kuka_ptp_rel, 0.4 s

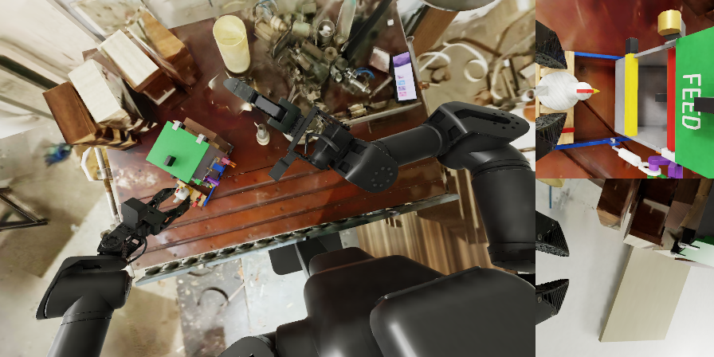R joints -65 -26 86 -121 57 44 27, 509 167 320, 73 68 -4, -17 24 95, 28. L joints -54 113 -86 -113 57 6 -32, 316 458 59, 43 -41 -81, -69 -72 0, 48. Camera 288 136 700, 1 1 -100, -25 -97 -1

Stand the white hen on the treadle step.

R: GRIP(29.6)
L: PTP_REL {A1 0.01, A2 0.11, A3 -0.11, A4 -0.12, A5 -0.27, A6 -0.17, A7 0.26}
L: GRIP(63.1)
